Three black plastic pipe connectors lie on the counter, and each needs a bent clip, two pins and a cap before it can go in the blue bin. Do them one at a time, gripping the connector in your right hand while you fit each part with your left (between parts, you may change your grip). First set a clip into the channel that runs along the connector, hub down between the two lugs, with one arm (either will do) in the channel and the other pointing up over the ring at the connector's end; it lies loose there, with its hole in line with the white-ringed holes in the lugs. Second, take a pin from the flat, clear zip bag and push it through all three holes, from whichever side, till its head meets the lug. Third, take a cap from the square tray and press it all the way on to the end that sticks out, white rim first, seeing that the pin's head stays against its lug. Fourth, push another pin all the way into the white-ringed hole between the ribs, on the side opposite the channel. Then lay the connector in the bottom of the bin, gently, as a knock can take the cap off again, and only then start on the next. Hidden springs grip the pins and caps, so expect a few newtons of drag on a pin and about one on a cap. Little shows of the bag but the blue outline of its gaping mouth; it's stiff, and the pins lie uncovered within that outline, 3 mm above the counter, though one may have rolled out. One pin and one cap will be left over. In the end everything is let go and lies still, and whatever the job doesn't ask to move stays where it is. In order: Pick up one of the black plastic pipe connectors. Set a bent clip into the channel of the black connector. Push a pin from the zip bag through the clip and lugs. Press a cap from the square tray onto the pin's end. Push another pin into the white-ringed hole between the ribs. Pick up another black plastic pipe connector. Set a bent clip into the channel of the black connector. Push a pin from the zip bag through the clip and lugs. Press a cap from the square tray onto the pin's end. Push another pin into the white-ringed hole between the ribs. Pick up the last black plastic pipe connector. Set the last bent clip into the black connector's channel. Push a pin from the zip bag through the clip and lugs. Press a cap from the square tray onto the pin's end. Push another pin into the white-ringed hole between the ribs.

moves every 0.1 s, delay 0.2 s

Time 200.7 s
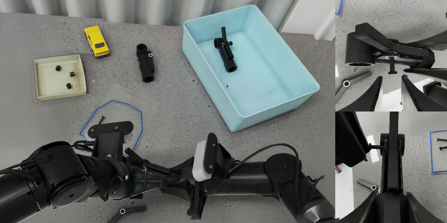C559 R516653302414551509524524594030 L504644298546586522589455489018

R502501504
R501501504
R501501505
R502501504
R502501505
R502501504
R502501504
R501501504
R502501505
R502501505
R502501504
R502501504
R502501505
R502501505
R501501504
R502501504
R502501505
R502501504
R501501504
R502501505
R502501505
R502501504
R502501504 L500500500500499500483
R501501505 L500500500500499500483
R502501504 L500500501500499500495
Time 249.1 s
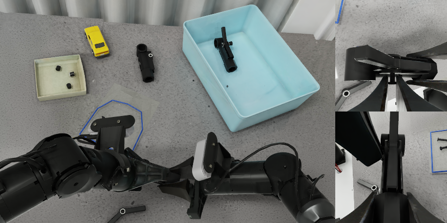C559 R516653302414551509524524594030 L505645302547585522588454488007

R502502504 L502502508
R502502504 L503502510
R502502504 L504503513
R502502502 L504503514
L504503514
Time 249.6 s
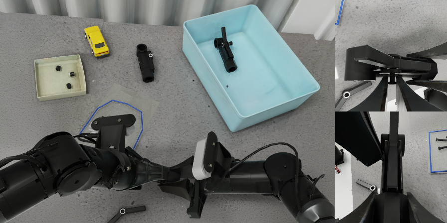C559 R516653303415551510525524594030 L505645303547585521588454488007

L504503515
R499500497 L503503514
R498500495 L503503513
R498500495 L502503512
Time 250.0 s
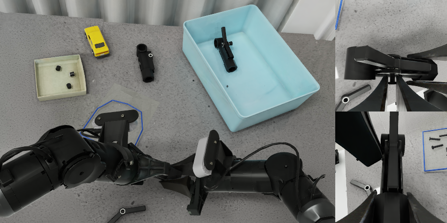C559 R517654305416552513528523593030 L506646305548586520588454487007

R498500495 L501502511
R498499494499497501490 L500501505
R497499494499497501490 L499501500
R497499494499497501490 L498500497
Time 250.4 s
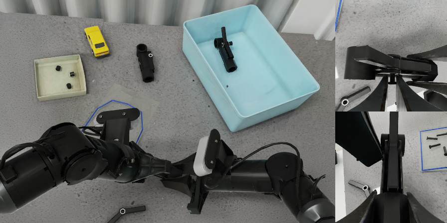C559 R518654305416552514530523593030 L506646305548586520588454487007

R497499494499497501490 L497500494
R498500495 L497500495
R499500496 L498500497
R500500498
hold
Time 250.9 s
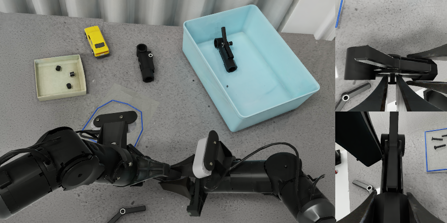C559 R517653304415552511527524593030 L505646304548586521588454488007

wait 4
L499500499
L499499496
L498498493
L498497491
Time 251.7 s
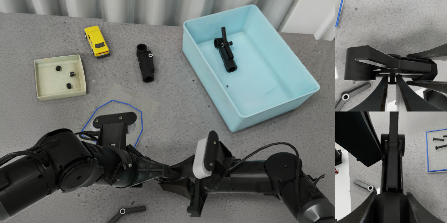C559 R517653303415551511526524593030 L505645303548585521588454488007

L499498494
R501502503 L500499497
R501502503 L501500501
R501502503 L502501504
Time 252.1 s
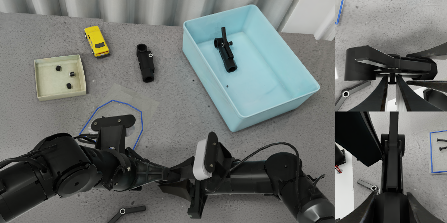C559 R516653302414551509524525594030 L505645302547585522588454488007

R501502503 L502502507
R501502503 L503502510
R501502503 L504502512
L505502514
L504502514
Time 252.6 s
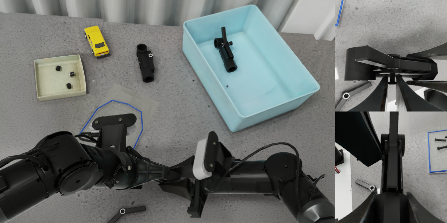C559 R517653303415551510526524594030 L505645303547585522588454488007

R499500497 L504502514
R498499495 L503501513
R497499494499497501490 L503501513
R497499493499497501490 L502501511
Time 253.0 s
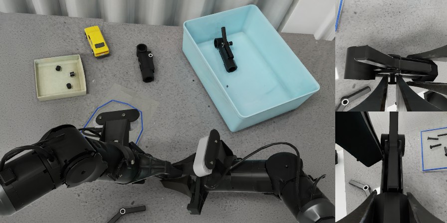C559 R518654305416552514529523593030 L506646305547586521588454487007

R496499493500496501490 L501501510
R496499492500496501490 L499500504
R496499492500496501490 L498499498
R496498492500496501490 L497498495
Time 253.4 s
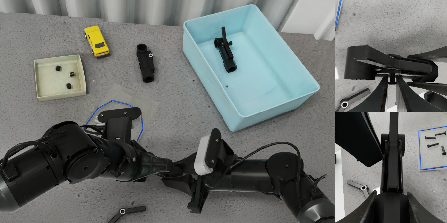C559 R518654306416552515531523592030 L507646306547586520588454487007

R496498492499496501490 L497498491
R497498493500496501490 L497497493
R498499495500497501490 L498498495
R498499496 L499498497
R499499497 L500499498
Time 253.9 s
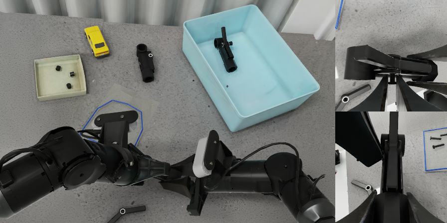C559 R517654304415552512528524593030 L506646304547586521588454488007

R499500498 L500499499
R499500498
R499499498
R499500498
R499500498
R499499498
R499499498
R499500498
R499500498
R499499498
R499500498
R499500498
R499499498
R499499498
R499500498
R499500498
R499500498
R499500498
R499500498
R499500498
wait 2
L500499498
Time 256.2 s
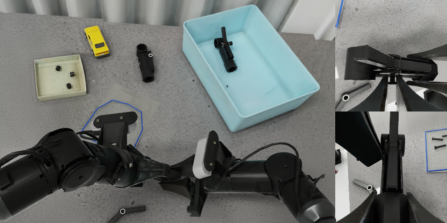C559 R517653304415552511527523593030 L505646304547586521588454488007

L499499496
L498499493
L498500491
L499500493
R502501503 L500501495
R502500504 L502502501
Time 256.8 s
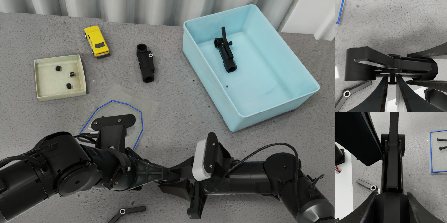C559 R516653302414551509524524594030 L505645302547586521588455488007

R502500504 L503502504
R502500505 L504503507
R502501505 L504503509
R502500504 L506503511
R502500504 L506504513
R501500502 L506504514
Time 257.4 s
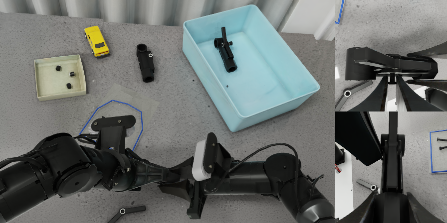C559 R516653302415551510525524594030 L505645302547586521588455487007

L505504515
L505504515
R499499497 L505503516
R498498496 L504503515
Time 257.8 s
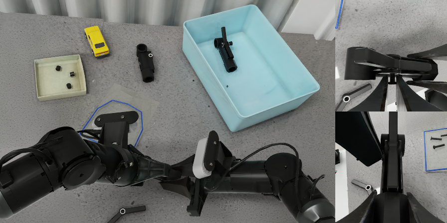C559 R517654304415552512528523593030 L506646304547586521588455487007

R498498496 L504503514
R497498495499497501490 L503503513
R497498494500497501490 L502503512
R497498494500496501490 L501502506
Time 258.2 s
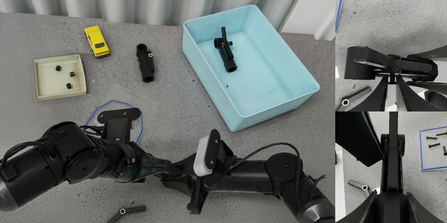C559 R518654305416552514530523592030 L506646306547586520588455487007

R497498494500496501490 L500501500
R497498493500496501490 L499501496
R497498494500496501490 L498500492
R497498495500497500490 L498501494
R498499497 L499501496
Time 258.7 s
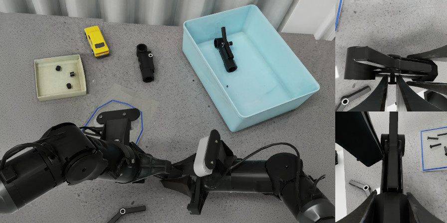C559 R517654304415552513529524593030 L506646305547586520588454487007

R499499498
hold
hold
L502501500
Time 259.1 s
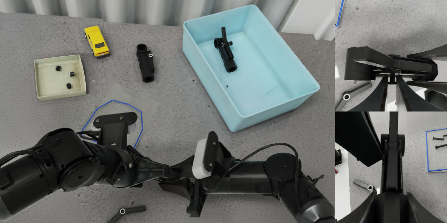C559 R517654303415552511527524593030 L505646303547586521588455488007

hold
hold
hold
hold
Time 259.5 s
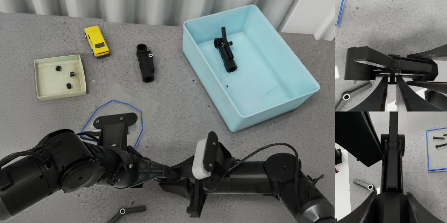C559 R517654303415552511527524593030 L505646303547586521588455488007

hold
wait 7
L499499499500500500514
L498498496500500500512
L497497494499500500508
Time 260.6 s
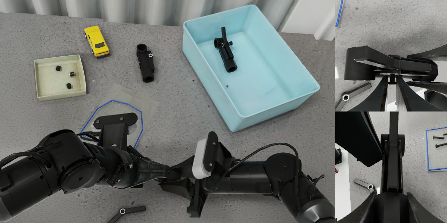C559 R517654303415552511527524593030 L505646303547586521588454488008

R501500502 L495498491
R501501503 L496499490
R501501503 L496500490
R501501503 L496502492
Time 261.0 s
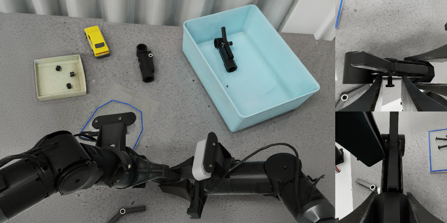C559 R517653302415552510525524594030 L505645303548585523588453488018

R501501503 L496503493498500502500
R501501503 L496504494498500503500
R501501502 L496503495498501502500
R501502502 L496503495498501502500
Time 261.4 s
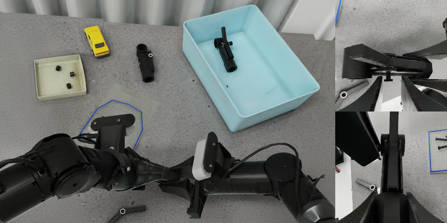C559 R516653302415552510525524594030 L505644302549584523587453488018

R501502502 L496503495498501502500
R501502502 L497503495497500502500
R501502502 L497503496497500502500
R501502502 L497503496498500502500
R501501502 L497503495498501502500
R501501502 L497503496498501502500
R501501502 L497503496498501502500
R501501501 L497503495498500502500
R501501501 L497503495497500502500
L497503495497501502500
L497503496498501502500
L497503496498501502500
L497503496497500502500
L497503496497500502500
L497503496497500502500
L497503496498501502500
L497503496498501502500
L497503496
L497503496
